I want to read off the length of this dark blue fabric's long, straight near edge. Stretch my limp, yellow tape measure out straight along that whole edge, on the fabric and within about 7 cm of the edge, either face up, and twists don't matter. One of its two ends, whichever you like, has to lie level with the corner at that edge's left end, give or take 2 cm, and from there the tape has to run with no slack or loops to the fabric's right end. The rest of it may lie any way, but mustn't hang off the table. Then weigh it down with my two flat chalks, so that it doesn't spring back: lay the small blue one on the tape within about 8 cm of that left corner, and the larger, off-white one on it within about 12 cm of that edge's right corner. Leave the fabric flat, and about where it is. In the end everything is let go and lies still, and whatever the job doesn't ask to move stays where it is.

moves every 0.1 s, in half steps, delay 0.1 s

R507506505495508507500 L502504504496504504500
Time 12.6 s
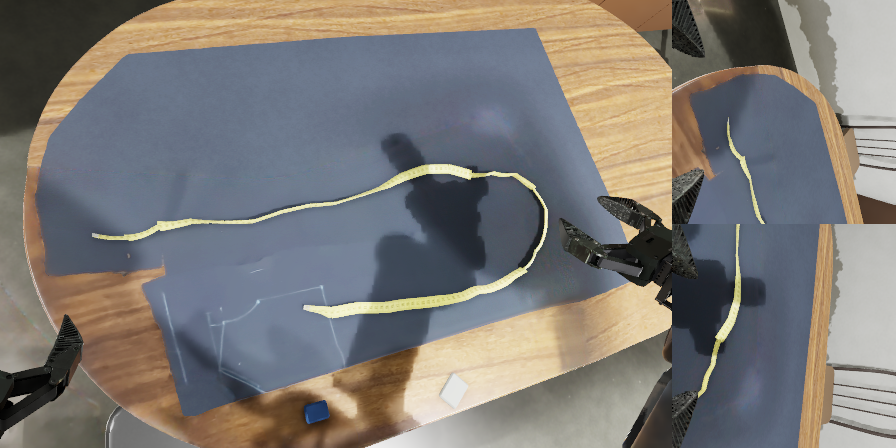C566 R649670326460558571588502548095e627626209 L463672279515559580599498483095e486602154

R515514510489516513500 L505510508493506509500
R524518522484526520492e519500524 L508510515491510511493e434490505
R533522525481534526492e524498534 L510512517491512511493e420486509
R533524527481536526487 L514516515488518515489
R533524529481538528490 L516522516486518516491
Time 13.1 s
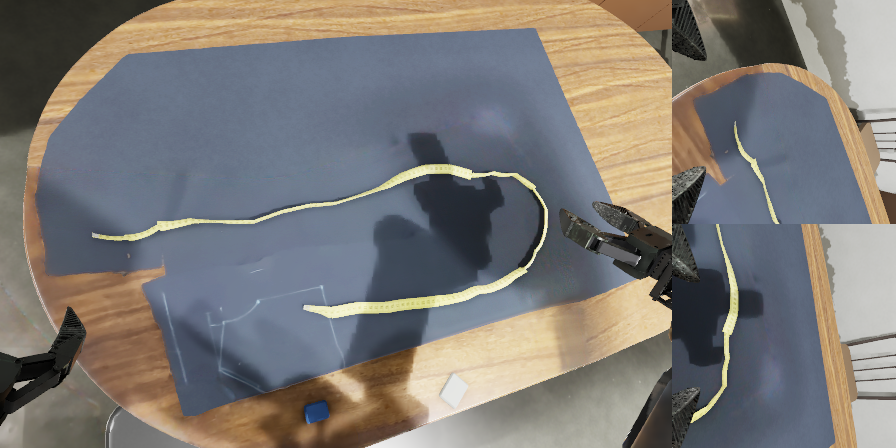C566 R654675329465562570594523527089e629626215 L463675281515566574597505476090e475602156

R531520531483538530489 L515518525486518518489
R531520531483538528492e504500560 L513518527486520518493
R527518529485540530490e502498560 L515516529488522515490
R531518525485540528493 L515516527488522515493
R529516525485540530491 L515520525485522514490
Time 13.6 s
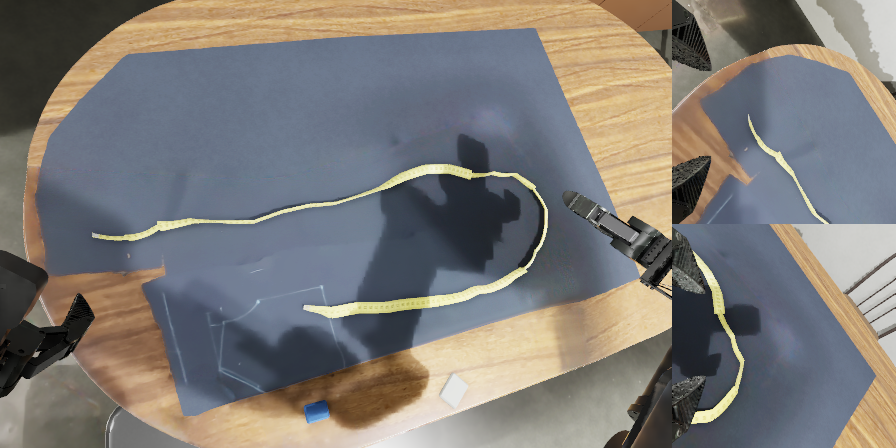C566 R662683334473566570587547488074e629627230 L466681286515577561590515459076e460604166

R521516526485540532494 L515520525485522514493
R523514526487542530492 L513520527488522515491
R519514524489542529494 L515520527487524513494
R514512523489542531492 L515522525485526512491
R513512523489542531495 L511520527485524514494
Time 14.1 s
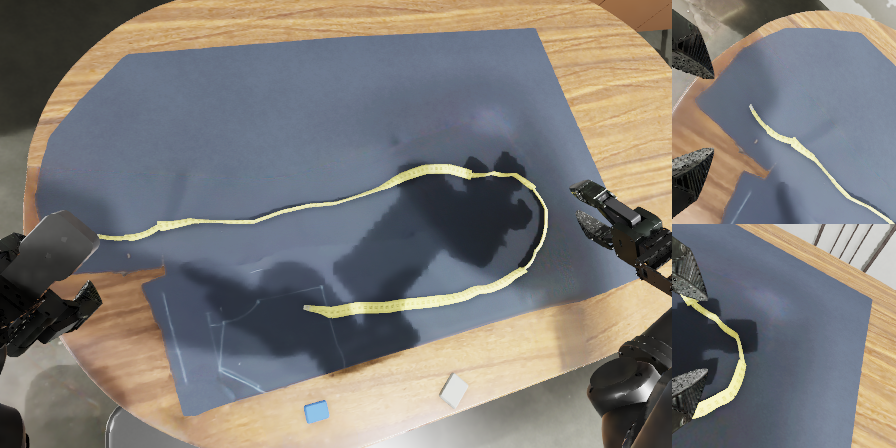C566 R669689336482571568562562452063e625624248 L469687290516587547578518441064e447606183

R511510523491544531493 L511522527487524513491
R508508521491544531495 L513520527489526511494
R504508520491544531494 L509522525487526511492
R504504522493544531500 L509522527487526511494
R500504520495544531495e489454566 L509522529489526511492
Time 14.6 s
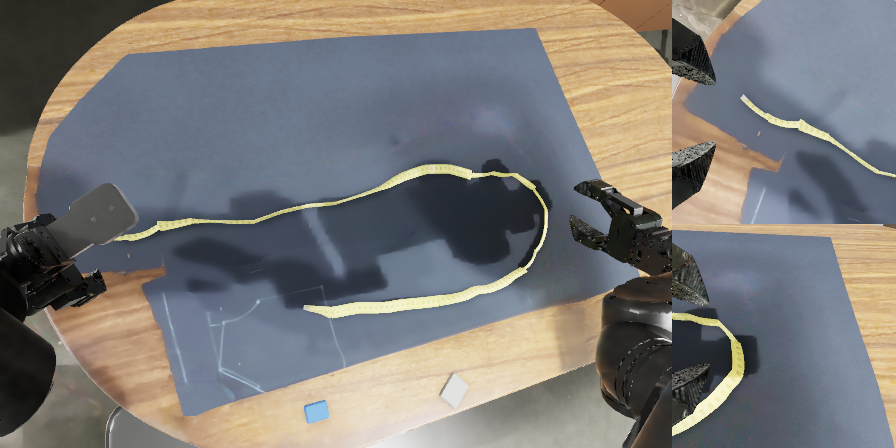C566 R673694338490576564522565427055e621616266 L472693296515593533561517423053e438606202

R502504518495544531500 L509522527489526509495
R500504514495546529495 L509522525487526507493
R503500514495546529500 L507522527489526509495
R500500514497546528500 L507522529489526509493
R501498512497548526500 L513522527488526505495
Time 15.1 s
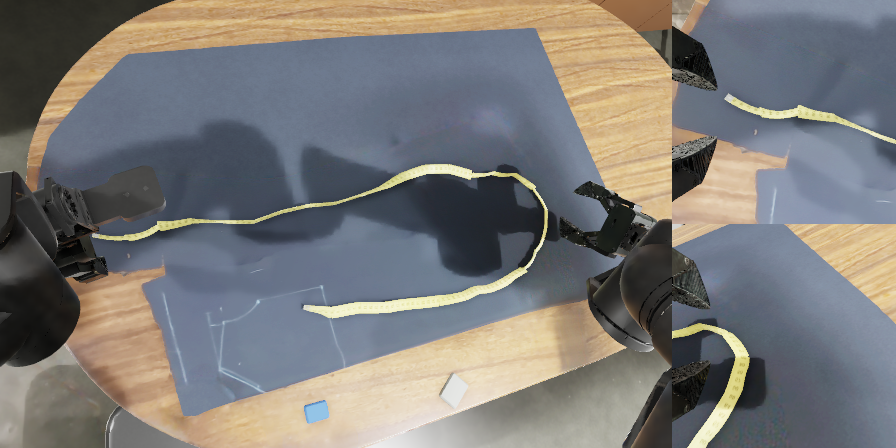C566 R675698338495580560477558422049e619604281 L474699301514597518541511409044e437606218

R501500508495548527500e512426551 L513522529490526505494
R499500508497548526500e521422544 L511522525490526505500
R501496512499548526495 L510520521490522503495
R499498508499548526495 L506516519492518503500
R501500506499548524495 L506512517494514503500
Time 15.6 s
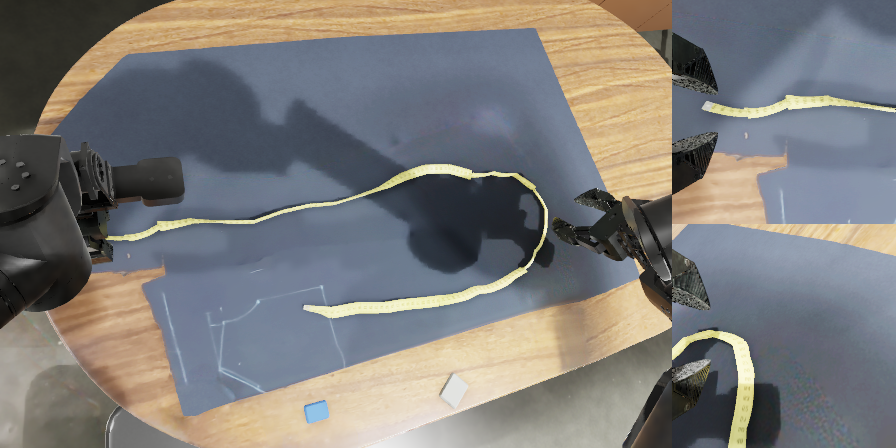C566 R676700336502583556435544437047e622588291 L477705306513599506520504402037e441607230

R498502504498548522500 L507510513494512503500
R498504504498550522500 L505506508496508500500
R496504504499550524500e535446508 L502502504
R496504504500548522500e539452504
R501502506502550520500
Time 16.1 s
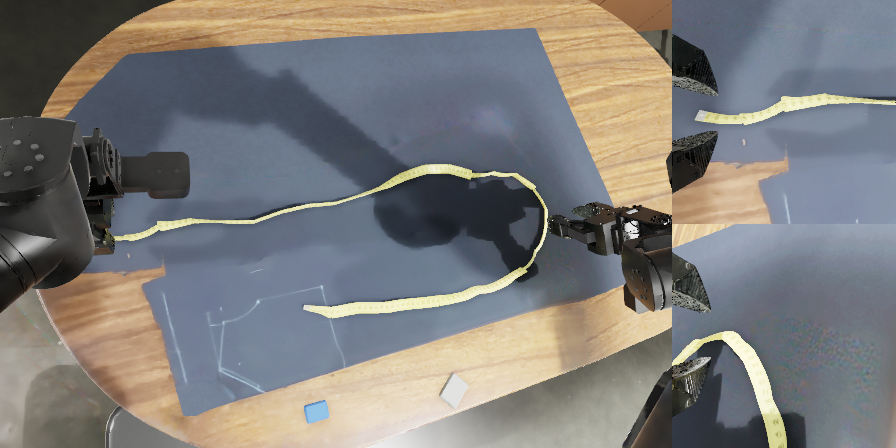C566 R676703335509586550408527471043e628576294 L478706308512599502513501401035e443607235

R498504504502550520494
R498504502502550520494
R500506502504550520494
R498506504504550520500
R500508500504548518500
